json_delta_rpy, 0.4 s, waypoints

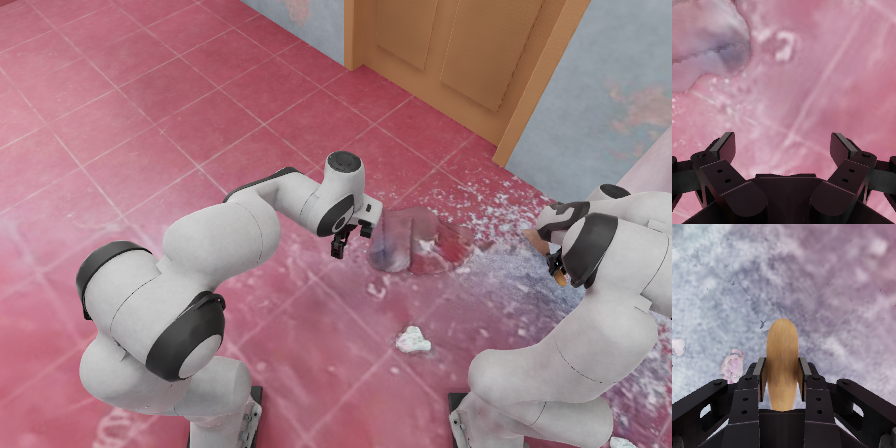R 400 -600 96, -14 0 -99, -15 99 2, 27. L 396 37 241, 0 0 -100, -96 28 0, 83. Camera -146 27 1191, 53 3 -85, 3 -100 -1

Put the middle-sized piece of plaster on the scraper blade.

{"right": {"position": {"x": 59.9, "y": 19.7, "z": -19.3}, "rotation": {"roll": -0.1, "pitch": -4.5, "yaw": -0.1}, "grip": 0.00}}
